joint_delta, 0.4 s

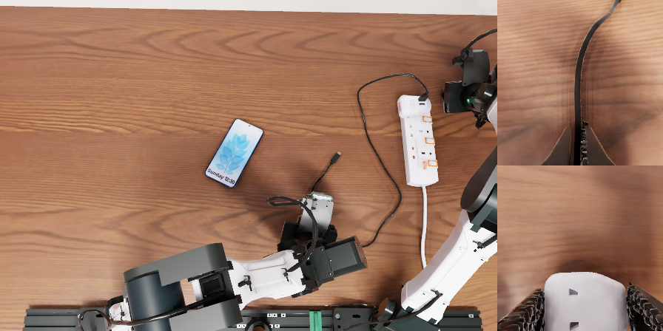R joints -25 131 95 -22 -12 -29, 515 -463 37, 56 -5 -83, 8 -99 11, 48. L joints -75 112 58 -10 -38 -54, 217 -105 29, 70 -14 -70, -19 -98 1, 3. Camera 29 37 898, 33 -2 -94, 1 -100 2

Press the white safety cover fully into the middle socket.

R500501498501498501456 L500514499498491501497
